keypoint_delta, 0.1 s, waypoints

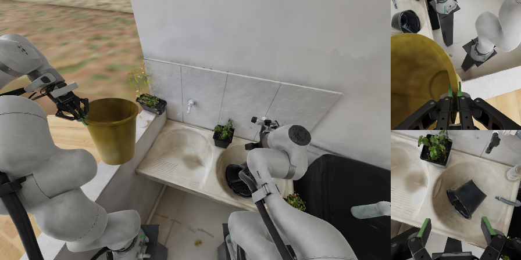R 319 675 464, 0 89 46, 100 0 0, 91. L -459 484 465, 47 82 -33, -52 -5 -85, 9. Camera 1072, 0 75 66, 100 0 0

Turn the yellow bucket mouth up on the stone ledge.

L465523496541500578523489566
